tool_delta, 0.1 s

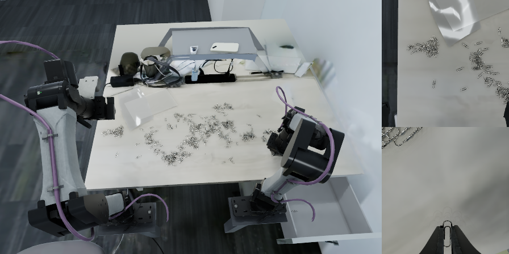R 361 820 366, -1 100 -2, 86 -1 -51, 5. L -301 546 391, -2 87 49, 100 -1 5, 90. Camera 867, 0 85 52, 100 0 0

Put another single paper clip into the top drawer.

R499581491501501539495 L500500500
